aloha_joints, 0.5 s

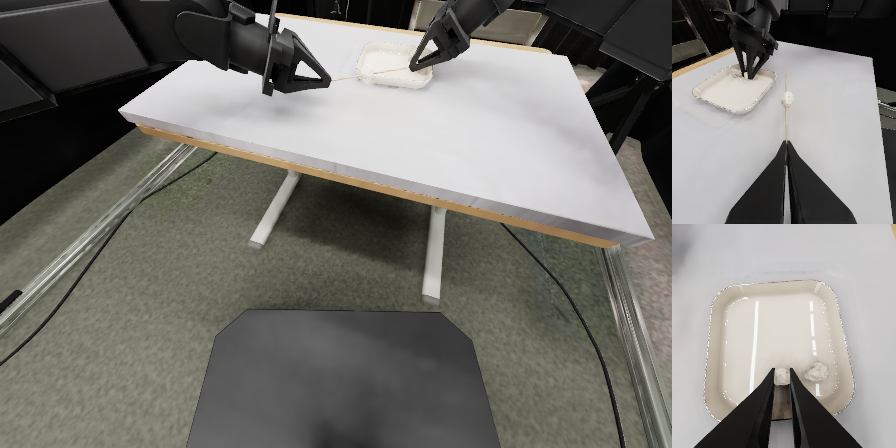R joints -89 28 88 -46 -89 54 54, 729 -135 17, 18 57 -80, 95 -31 0, 16. L joints 85 -42 -88 89 86 -33 -24, 595 48 46, 16 -88 -44, -98 -18 1, 1. Torso joints 300. Base. Camera 219 24 226, 51 0 -86, 2 -100 1
[1.481, -0.739, -1.538, 1.554, 1.493, -0.574, -0.426, 0.01, -1.554, 0.483, 1.534, -0.801, -1.560, 0.940, 0.946, 0.16, 0.300, 0.000, 0.000, 0.000]

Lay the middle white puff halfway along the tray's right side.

[1.481, -0.739, -1.538, 1.554, 1.493, -0.574, -0.426, 0.00, -1.554, 0.483, 1.534, -0.799, -1.560, 0.928, 0.946, 0.29, 0.300, 0.000, 0.000, -0.001]
